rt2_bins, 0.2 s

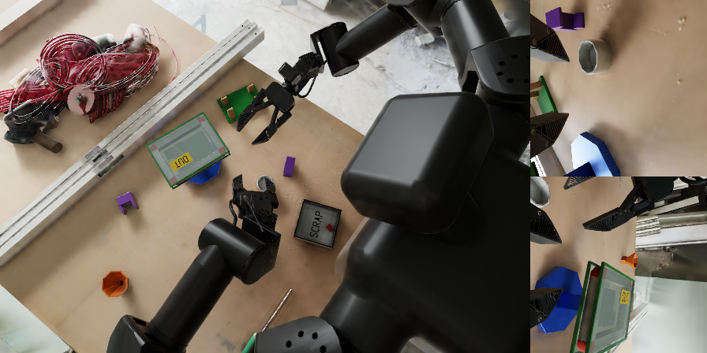R 399 -68 105, 11 95 -30, 99 -8 9, 51. L 311 18 81, 48 -46 -75, 81 55 18, 60. Camera 137 185 964, 17 -22 -96, -79 -62 0

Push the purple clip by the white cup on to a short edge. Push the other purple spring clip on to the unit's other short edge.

0 121 124 125 116 127 136 131 141 148 128 134 124 137 102
